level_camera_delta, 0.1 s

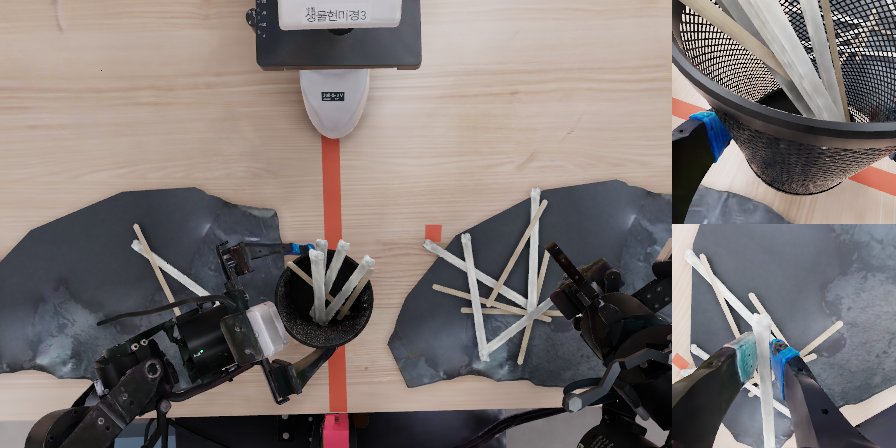R 247 634 -56, 3 96 26, 65 18 -74, 8. L -13 623 -64, 87 35 35, 38 0 -93, 85. Camera 706, 0 100 1, 100 0 0

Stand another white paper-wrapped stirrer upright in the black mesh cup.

R487475503518483495496 L500500500500500500459
